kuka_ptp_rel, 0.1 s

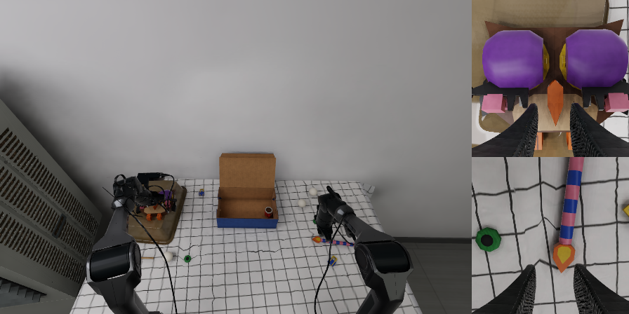R joints 6 105 -69 -11 58 101, 339 -301 75, 1 -15 -99, -100 0 -1, 29. L joints 17 102 -81 -10 54 18, 409 393 164, 34 2 -94, 6 -100 0, 25. Camera -67 48 936, 69 1 -73, 1 -100 0

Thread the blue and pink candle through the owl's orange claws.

R: PTP_REL {A1 -0.21, A2 -0.16, A3 0.48, A4 -0.31, A5 -0.12, A6 1.52}
R: GRIP(30.5)
L: GRIP(24.9)
